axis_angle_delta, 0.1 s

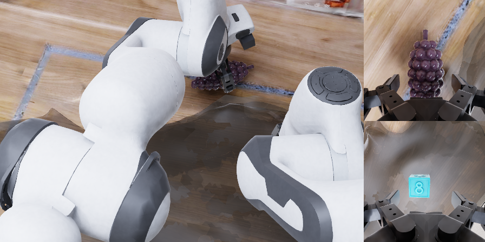R 496 -106 147, 0 0 -100, -87 -49 0, 85. L 761 65 45, 11 -18 -98, -85 -53 0, 85. Camera 107 11 1045, 45 10 -89, 22 -98 0

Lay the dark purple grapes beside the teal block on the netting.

right position: -0.3 -0.4 1.3; rotation: 0.53 0.79 0.29 0.4; gripper: 8.5
left position: 0.1 -0.2 -0.3; rotation: -0.72 -0.67 -0.20 0.2; gripper: 8.5
